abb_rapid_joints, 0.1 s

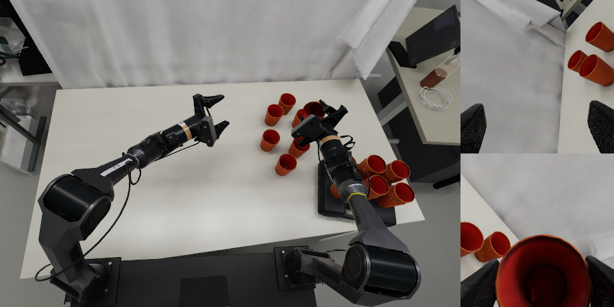R joints -16 79 -44 -41 -17 -22, 416 -350 276, 96 -1 -28, 23 -53 82, 67. L joints -31 115 -72 39 -38 29, 436 -71 247, 58 -81 -10, -47 -24 -85, 82. Camera -1 2 865, 43 -13 -90, -7 -99 11
T_ROB_R: MoveAbsJ [-16.3,79.2,-43.8,-41.4,-17.1,-22.0], vmax, fine, tool0;
T_ROB_R: g_MoveTo 67.4;
T_ROB_L: MoveAbsJ [-31.4,115.0,-72.3,39.3,-38.4,28.5], vmax, fine, tool0;
T_ROB_L: g_MoveTo 82.3;

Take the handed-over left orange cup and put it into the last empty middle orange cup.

T_ROB_R: MoveAbsJ [-21.6,78.5,-48.2,-33.4,-5.7,-16.6], vmax, fine, tool0;
T_ROB_R: g_MoveTo 26.2;
T_ROB_L: MoveAbsJ [-27.9,106.7,-59.6,22.3,-36.2,31.3], vmax, fine, tool0;
T_ROB_L: g_MoveTo 83.3;
